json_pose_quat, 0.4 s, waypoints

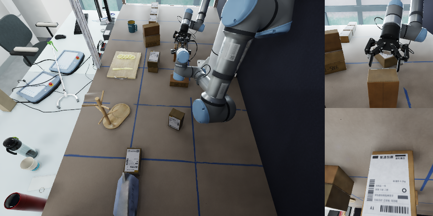R 289 -176 133, 24 84 -48, -97 21 -11, 88. L 297 14 206, -1 -86 -50, -100 1 1, 87. Camera 408 1111 1003, 1 -57 -82, -100 -3 1
{"right": {"position": [0.289, -0.176, 0.133], "rotation": [0.424, -0.562, 0.652, 0.280], "gripper": 0.088}, "left": {"position": [0.297, 0.014, 0.206], "rotation": [0.357, 0.610, -0.616, 0.349], "gripper": 0.087}}

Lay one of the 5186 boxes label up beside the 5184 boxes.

{"right": {"position": [0.298, -0.164, 0.126], "rotation": [0.410, -0.576, 0.642, 0.297]}, "left": {"position": [0.297, 0.014, 0.205], "rotation": [0.356, 0.610, -0.615, 0.349], "gripper": 0.088}}
